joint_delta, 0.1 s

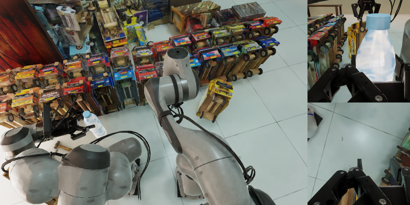R joints 4 -50 19 -144 15 95 67, 261 -42 381, 0 0 -100, 78 63 0, 49. L joints 30 -30 53 -147 -30 60 -45, 151 314 396, 34 -94 -10, -94 -34 0, 60. Camera -155 21 1142, 48 2 -88, 4 -100 0

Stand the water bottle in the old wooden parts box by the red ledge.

R498500498500498498497501 L525499539534510467484461
